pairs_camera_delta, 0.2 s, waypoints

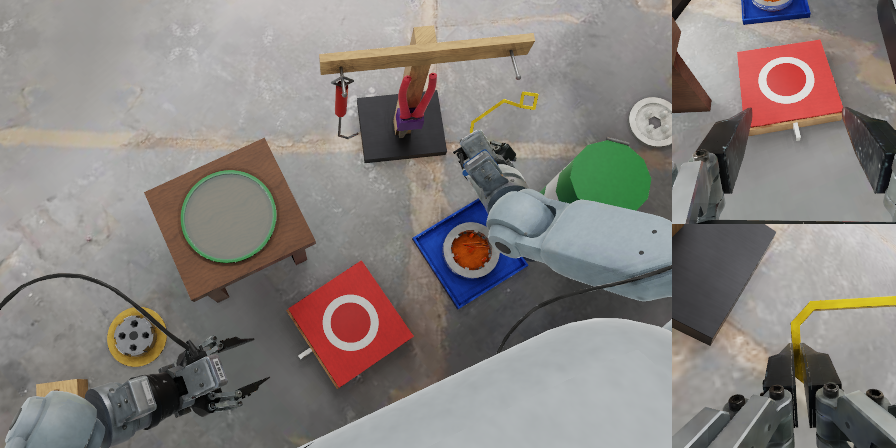R 264 -157 1217, -3 -53 85, 78 -54 -32, 6. L -118 201 958, 70 -15 70, 40 89 -22, 59. Camera 1200, 0 -24 -97

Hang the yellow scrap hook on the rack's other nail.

R: position x=-4 y=+30 z=-41 rotation rx=+12.2 ry=+3.7 rz=-8.7 grip=-6 | L: position x=+0 y=+0 z=+0 rotation rx=+0.0 ry=+0.0 rz=+0.0 grip=+1
